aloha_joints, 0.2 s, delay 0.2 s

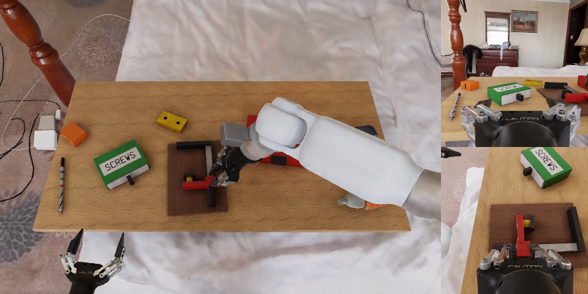R joints 32 60 -71 84 48 -32 -51, 502 42 199, -3 48 -88, 99 10 2, 33. L joints 119 -75 -46 -133 -23 -9 4, 346 289 216, 99 -6 -11, -5 -100 5, 101. Camera 147 -7 987, 50 3 -87, 6 -100 -1
[2.080, -1.316, -0.807, -2.316, -0.409, -0.154, 0.069, 1.00, 0.556, 1.046, -1.246, 1.474, 0.837, -0.561, -0.883, 0.33]

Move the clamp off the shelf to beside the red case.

[2.080, -1.316, -0.807, -2.316, -0.409, -0.154, 0.069, 1.00, 0.604, 1.103, -1.333, 1.426, 0.877, -0.506, -0.883, 0.31]
